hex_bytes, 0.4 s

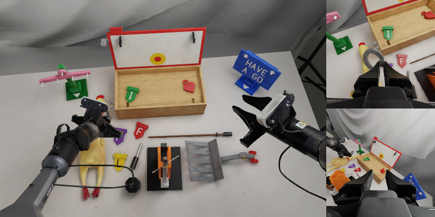R 196 561 277, -60 40 69, 69 -17 70, 31. L -188 775 325, 19 78 60, 94 3 -33, 9. Camera 899, 0 90 43, 100 0 0

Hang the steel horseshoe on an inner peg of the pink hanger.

800800800800800800AC99166278CE9D89EF797FFF
